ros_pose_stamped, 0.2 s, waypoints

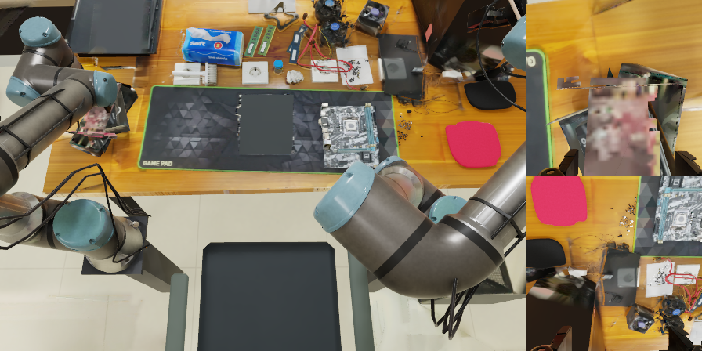R 376 -482 427, 47 3 -88, 1 100 3, 88. L 377 498 118, 0 0 -100, 13 99 0, 87. Camera -254 5 1121, 38 1 -92, 0 -100 -1
right_pose: {position: {x: 0.3764, y: -0.4825, z: 0.4273}, orientation: {x: 0.008, y: 0.970, z: 0.015, w: 0.241}}
right_gripper: {position: 0.0876}
left_pose: {position: {x: 0.3769, y: 0.4978, z: 0.1178}, orientation: {x: 0.066, y: 0.998, z: -0.002, w: 0.000}}
left_gripper: {position: 0.0869}

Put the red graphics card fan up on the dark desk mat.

left_pose: {position: {x: 0.3724, y: 0.4985, z: 0.0913}, orientation: {x: 0.068, y: 0.998, z: 0.000, w: 0.005}}
